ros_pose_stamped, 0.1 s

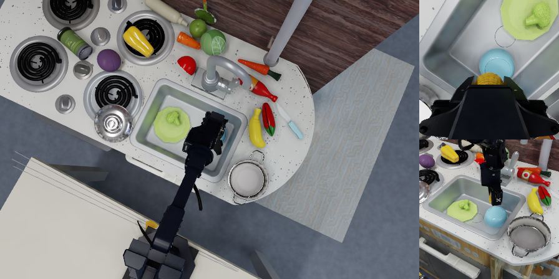R 332 21 107, 0 0 -100, 75 66 0, 37. Camera 243 -9 905, 10 4 -99, 43 -90 0
pose: {position: {x: 0.3317, y: 0.0213, z: 0.1070}, orientation: {x: -0.413, y: -0.911, z: -0.001, w: 0.003}}
gripper: {position: 0.0370}

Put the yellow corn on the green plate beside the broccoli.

pose: {position: {x: 0.3156, y: 0.0832, z: 0.0872}, orientation: {x: -0.273, y: -0.962, z: 0.004, w: 0.001}}
gripper: {position: 0.0000}
